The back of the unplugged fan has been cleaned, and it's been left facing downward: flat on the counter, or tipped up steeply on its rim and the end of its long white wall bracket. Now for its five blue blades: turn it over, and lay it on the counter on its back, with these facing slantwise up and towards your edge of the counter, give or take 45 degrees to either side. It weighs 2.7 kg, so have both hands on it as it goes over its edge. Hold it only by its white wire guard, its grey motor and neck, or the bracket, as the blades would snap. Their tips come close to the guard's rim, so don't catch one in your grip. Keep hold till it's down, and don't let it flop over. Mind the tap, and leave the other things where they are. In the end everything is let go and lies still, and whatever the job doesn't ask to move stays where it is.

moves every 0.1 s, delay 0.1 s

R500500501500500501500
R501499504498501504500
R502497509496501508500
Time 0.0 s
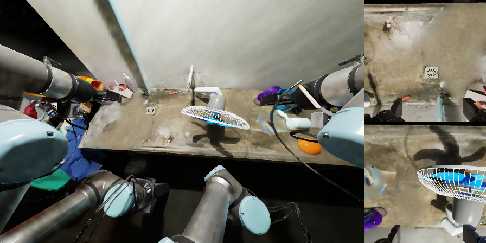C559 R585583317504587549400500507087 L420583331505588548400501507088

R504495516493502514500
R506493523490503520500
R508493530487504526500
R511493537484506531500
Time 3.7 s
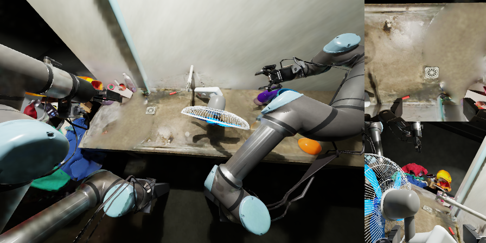C559 R605607379403522496487462591087 L420583331505588548400502507088

L519509508498492498500
L523511509498490497500
L528512510498489497500
L533513511498487497500
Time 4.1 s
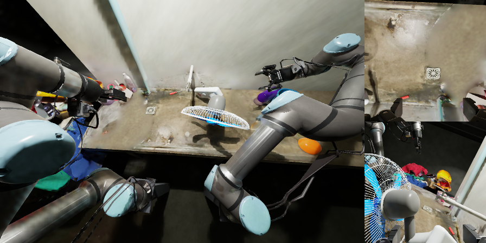C559 R605607379403522496487462591087 L424585332503588547400504500088

L537514511499486496500
L542515511499485496500
L546515511500484496500
L550516510501483496500
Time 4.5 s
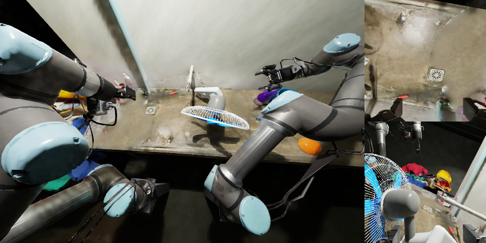C559 R605607379403522496487462591087 L433588335501589546401507489088

L554516508502482495500
L557516507503482495500
L561515505504481494500
L564515502506481494500
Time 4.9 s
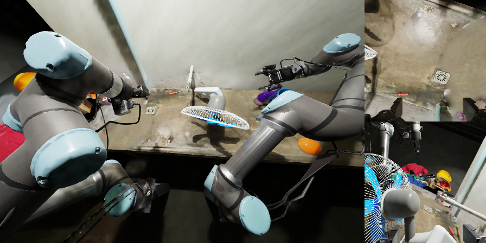C559 R605607379403522496487462591087 L446592337498588547404511475088

L567514500507481493500
L569513496508481492500
L571512493509482491500
L573511490510483490500
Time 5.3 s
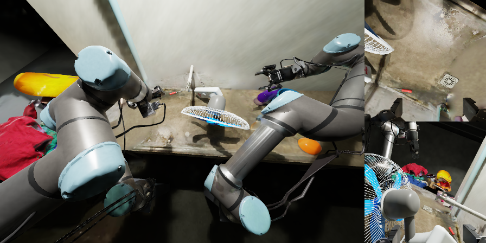C559 R605607379403522496487462591087 L461595337495586551410518460088

L574510487511483488500
L574508483512484487500
L574507479512485486500
L573506476512486485500
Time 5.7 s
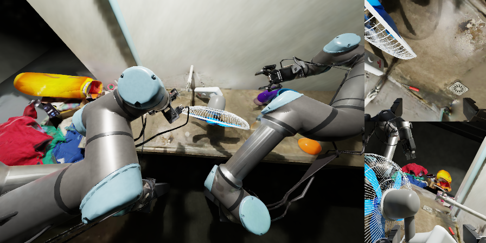C559 R605607379403522496487462591087 L479597334495581558419530450088

L572505473512487484500
L571504470512488483500
L568503467512490482500
L566502465511491482500
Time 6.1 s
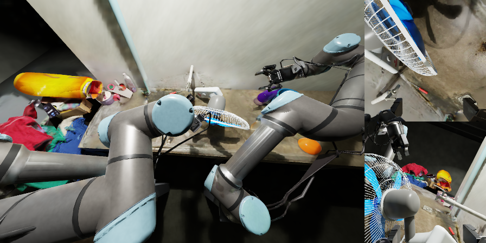C559 R605607379403522496487462591087 L496599328498576565430546445088

L562502464511492482500
L558501463510493482500
L554500463509494482500
L549500464508495483500
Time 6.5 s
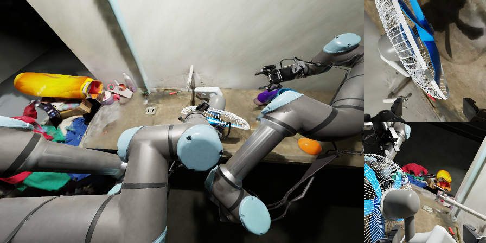C559 R605607379403522496487462591087 L511599319504569572442560445088

L544500465507496483500
L539500467506497485500
L533499471505498487500
L528499475504499489500
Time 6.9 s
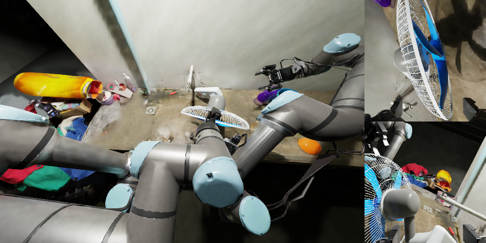C559 R605607379403522496487462591087 L522599311511564576453571447088

L522499480503499491500
L515500485502500493500
L510500490501500496500
L506500494
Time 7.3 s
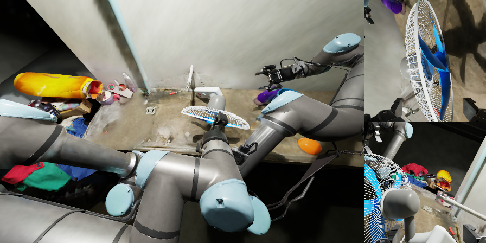C559 R605607379403522496487462591087 L528598305516561578460576449088

L503500497
L502500499
hold
hold
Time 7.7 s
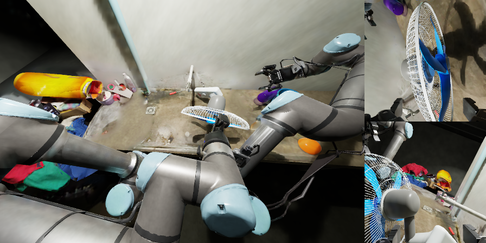C559 R605607379403522496487462591087 L529599304516560578461576449088

hold
L505501503502498497469
L510501507505495495469
L514502510507493493469
L516503511508492493490
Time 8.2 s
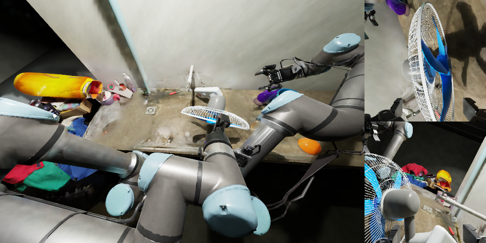C559 R605607379403522496487462591087 L530598305516559579463578450081

L517504512508492493482
L518505513507493493500
L519506513507493493500
L519506513506494493500
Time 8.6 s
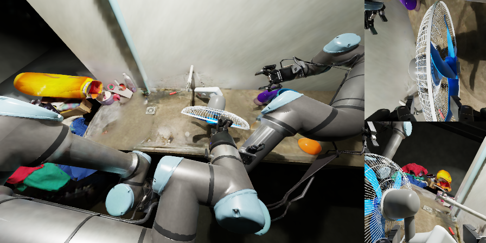C559 R605607379403522496487462591087 L534599308515553584471583453057

L518508513505495495500
L518509514503497497500
L517510514
L514509512
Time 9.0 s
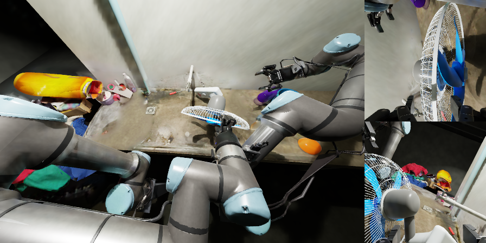C559 R605607379403522496487462591087 L539601310513548586477586455057

L512508511
L510507511
L507505508500500500460
L504504506500500500460
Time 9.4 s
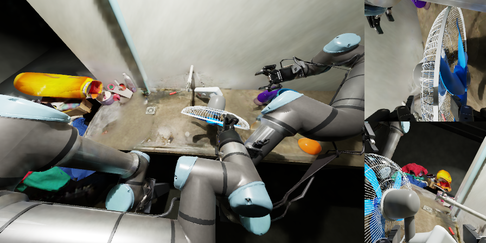C559 R605607379403522496487462591087 L542603313513548587477587456057

L502502504500500500460
L500501502
L499501502500500500460
L499501501500500500472
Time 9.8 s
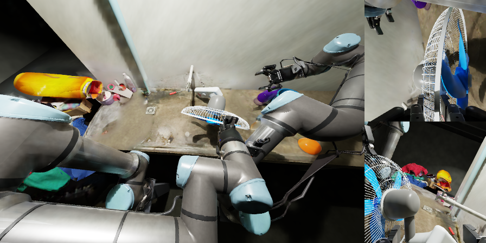C559 R605607379403522496487462591087 L543604314514548587477587456023

L499501501500500500484
L499501501500499500484
L499500500500499500490
L499500500500499501490
